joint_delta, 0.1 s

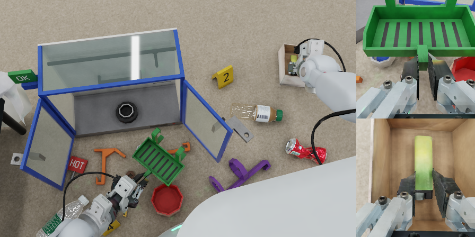R joints -18 54 -39 35 88 -18 14, 599 -491 32, 48 -21 -85, -34 -94 3, 21. L joints 47 -39 42 -84 -33 -15 4, 344 99 92, 50 -69 -53, -81 -59 0, 12. Camera 103 66 1172, 34 -9 -94, -25 -97 0

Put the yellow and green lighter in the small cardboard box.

R499499501500503500503515 L500500500500500500500488
